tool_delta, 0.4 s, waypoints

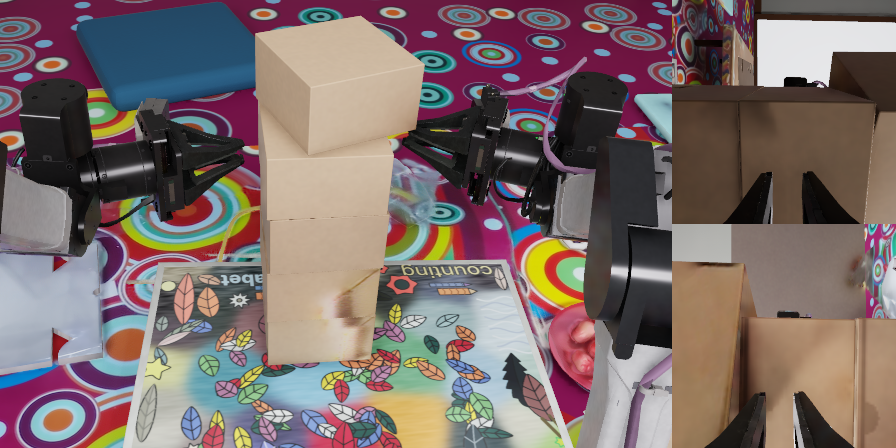R 111 443 709, -95 0 31, 1 100 1, 13. L -87 464 690, 91 2 40, 1 -100 3, 13. Camera 714, 3 63 78, 100 -5 0

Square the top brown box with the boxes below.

R535447502500502502499 L499569493498534500499
